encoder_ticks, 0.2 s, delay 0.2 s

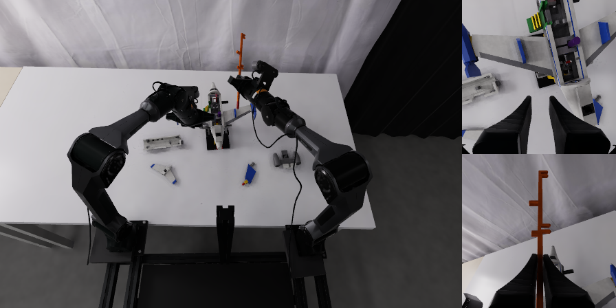R joints 20 94 -66 8 -4 34, 449 -64 288, 85 42 -31, 16 -77 -62, 7. L joints -32 100 -79 -5 53 -22, 353 82 165, 27 -20 -94, -13 -98 17, 21. Camera -191 -29 918, 49 -1 -87, 2 -100 2
2278,3122,1295,2134,1999,2437,7,1687,3186,1153,1994,2653,1803,21

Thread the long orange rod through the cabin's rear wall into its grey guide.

2282,3099,1452,1917,1822,2778,0,1710,3205,1133,1911,2649,1712,23
